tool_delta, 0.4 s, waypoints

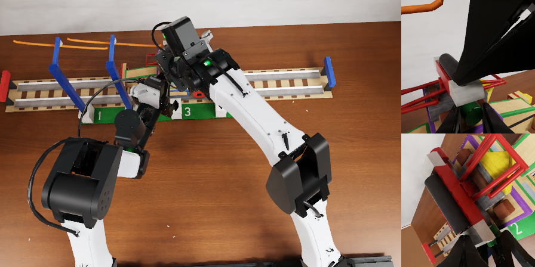R -86 703 466, -43 73 53, 51 68 -53, 0. L -91 738 454, 39 -7 92, 92 1 -39, 19. Camera 899, 0 93 37, 100 0 0

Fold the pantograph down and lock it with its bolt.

R500504502500500500500 L500500500500500500493
